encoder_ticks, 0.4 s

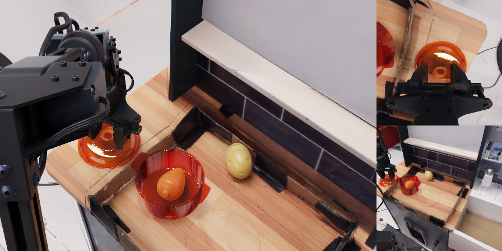R joints 47 22 12 1 53 24, 235 257 29, 0 0 -100, -39 92 0, 33. Camera 12 -132 597, 43 45 -79, 73 -69 0
2585,2303,2188,2060,2655,2325,33

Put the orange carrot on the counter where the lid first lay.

2540,2184,2208,2064,2752,2284,38
